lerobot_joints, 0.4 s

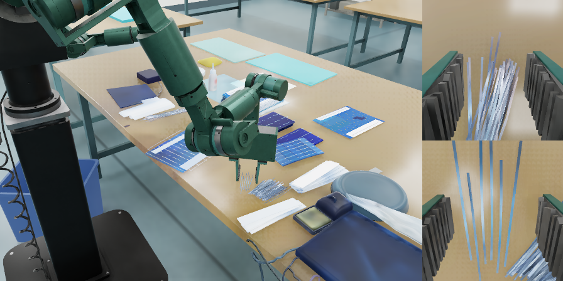R joints -70 76 79 -76 18 93 -24, 437 -292 20, 1 0 -100, 72 -69 1, 48. L joints 49 105 -79 -55 14 82 -40, 520 227 64, 31 1 -95, 13 -99 3, 34. Camera -124 -987 681, 45 73 -52, 85 -53 0
{"right_j1.pos": -69.7, "right_j2.pos": 76.0, "right_j3.pos": 79.0, "right_j4.pos": -75.9, "right_j5.pos": 17.6, "right_j6.pos": 93.0, "right_j7.pos": -23.7, "right_grip.pos": 60, "left_j1.pos": 49.3, "left_j2.pos": 104.8, "left_j3.pos": -79.4, "left_j4.pos": -55.1, "left_j5.pos": 13.5, "left_j6.pos": 82.1, "left_j7.pos": -40.5, "left_grip.pos": 42}

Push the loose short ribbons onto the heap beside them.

{"right_j1.pos": -69.8, "right_j2.pos": 76.0, "right_j3.pos": 79.0, "right_j4.pos": -75.9, "right_j5.pos": 17.6, "right_j6.pos": 93.0, "right_j7.pos": -23.7, "right_grip.pos": 58, "left_j1.pos": 47.7, "left_j2.pos": 113.2, "left_j3.pos": -73.1, "left_j4.pos": -50.8, "left_j5.pos": 11.9, "left_j6.pos": 89.8, "left_j7.pos": -54.3, "left_grip.pos": 43}
